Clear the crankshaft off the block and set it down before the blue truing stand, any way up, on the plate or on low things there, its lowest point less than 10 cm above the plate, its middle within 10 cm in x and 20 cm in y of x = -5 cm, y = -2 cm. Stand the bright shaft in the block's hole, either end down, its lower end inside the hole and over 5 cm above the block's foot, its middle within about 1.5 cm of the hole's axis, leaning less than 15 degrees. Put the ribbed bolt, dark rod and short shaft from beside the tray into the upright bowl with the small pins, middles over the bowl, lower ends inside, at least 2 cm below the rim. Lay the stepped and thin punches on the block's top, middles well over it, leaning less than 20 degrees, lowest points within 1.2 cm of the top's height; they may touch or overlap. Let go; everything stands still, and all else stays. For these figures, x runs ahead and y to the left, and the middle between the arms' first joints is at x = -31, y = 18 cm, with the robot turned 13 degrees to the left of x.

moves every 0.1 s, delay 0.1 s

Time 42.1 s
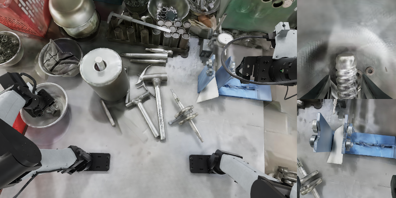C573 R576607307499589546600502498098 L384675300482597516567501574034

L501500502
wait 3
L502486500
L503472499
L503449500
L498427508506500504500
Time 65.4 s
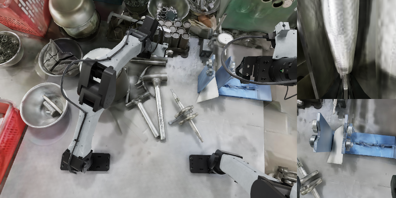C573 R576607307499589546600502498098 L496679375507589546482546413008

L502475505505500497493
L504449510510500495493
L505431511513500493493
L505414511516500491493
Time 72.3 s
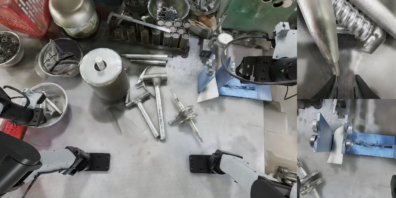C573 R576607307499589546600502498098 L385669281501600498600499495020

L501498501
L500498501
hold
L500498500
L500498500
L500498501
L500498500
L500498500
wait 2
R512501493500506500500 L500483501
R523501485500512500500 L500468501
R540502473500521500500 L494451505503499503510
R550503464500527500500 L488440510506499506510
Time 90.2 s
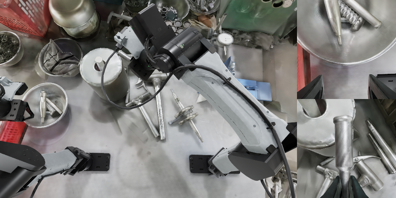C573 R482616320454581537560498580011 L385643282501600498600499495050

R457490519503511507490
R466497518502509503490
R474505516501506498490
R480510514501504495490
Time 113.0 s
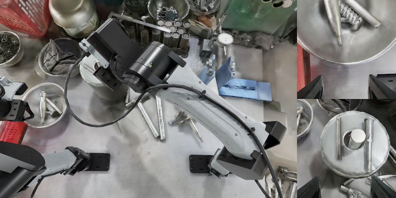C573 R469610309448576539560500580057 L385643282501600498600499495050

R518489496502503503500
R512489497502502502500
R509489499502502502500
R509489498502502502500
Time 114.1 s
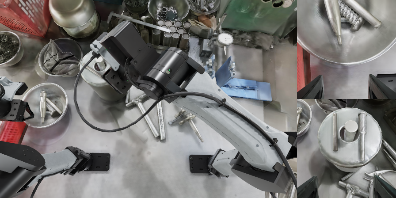C573 R473607308446573542561500579060 L385643282501600498600499495050

R500502501
R500503501
R500502501
R500502501
R500502501
R500502501
R500502501
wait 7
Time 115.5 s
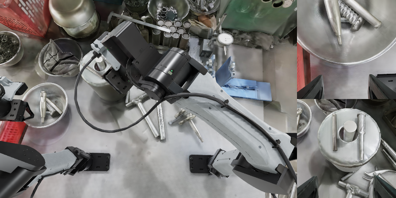C573 R474607308446573542562500579060 L385643282501600498600499495050

hold
hold
hold
hold
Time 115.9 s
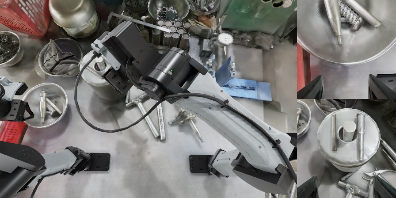C573 R474607308446573542562500579060 L385643282501600498600499495050

hold
hold
hold
hold
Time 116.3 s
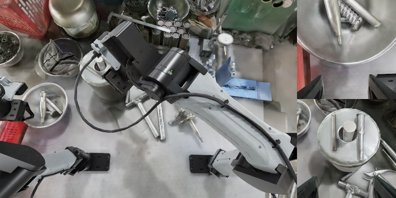C573 R474607308446573542562500579060 L385643282501600498600499495050

done
